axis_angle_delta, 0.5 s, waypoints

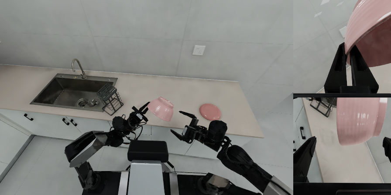R 210 -133 360, 64 74 -22, 67 -39 64, 91. L 312 2 366, 65 -67 36, -50 -73 -47, 5. Camera -97 -12 903, 64 4 -76, 4 -100 -2

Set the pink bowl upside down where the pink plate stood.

right position: -0.7 -0.7 0.1; rotation: -0.50 0.66 0.56 1.7; gripper: 9.3
left position: -0.4 0.4 -0.8; rotation: 0.61 -0.39 -0.69 6.6; gripper: 0.0
